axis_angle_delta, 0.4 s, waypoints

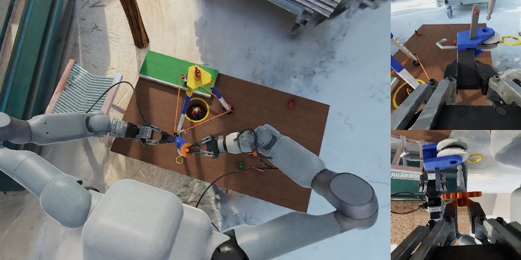R 281 -3 465, -35 86 -38, -91 -40 -7, 14. L 315 88 384, 17 -91 -38, -99 -15 -7, 24. Camera 115 -83 1541, 23 7 -97, 30 -95 0

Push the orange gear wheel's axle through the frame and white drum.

right position: 0.2 1.2 -0.3; rotation: 0.94 0.13 0.30 2.1; gripper: 0.0
left position: 0.0 -0.1 0.0; rotation: 0.03 -0.13 0.99 0.1; gripper: 0.0
